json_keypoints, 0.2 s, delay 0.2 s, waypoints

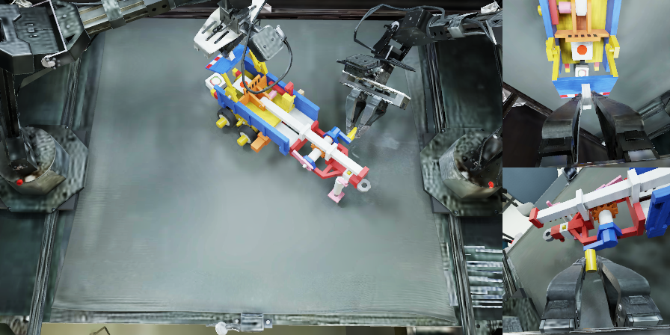R 63 -209 95, -78 41 -46, 60 68 -42, 12. L 192 56 193, 1 3 -100, -76 65 2, 11. Camera -362 5 993, 35 0 -93, 1 -100 0
{"right": {"points": [157.7, -258.7, 150.5, 53.9, -220.3, 101.4, 73.1, -198.6, 88.1]}, "left": {"points": [191.2, 51.7, 313.2, 180.2, 65.7, 193.6, 203.6, 45.4, 193.0]}}

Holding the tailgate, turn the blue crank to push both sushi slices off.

{"right": {"points": [164.3, -248.3, 163.0, 63.5, -206.1, 111.8, 79.2, -188.7, 101.7]}, "left": {"points": [189.6, 50.1, 313.2, 180.5, 61.7, 193.5, 199.3, 45.3, 193.1]}}
